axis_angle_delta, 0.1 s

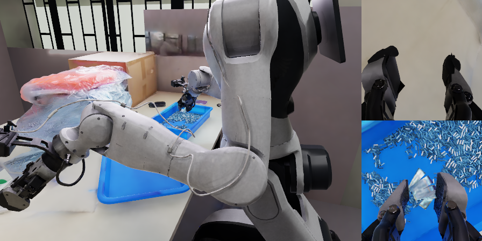R 342 -368 97, 51 -38 -78, -60 -80 0, 32. L 441 491 177, 65 50 -57, 61 -79 0, 51. Camera -54 767 534, 31 -87 -39, -94 -34 0

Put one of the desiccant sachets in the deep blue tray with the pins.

right position: -0.3 0.1 -3.5; rotation: 0.49 0.78 -0.40 1.1; gripper: 0.0
left position: 0.0 0.0 0.0; rotation: 0.21 0.98 0.00 0.1; gripper: 5.1
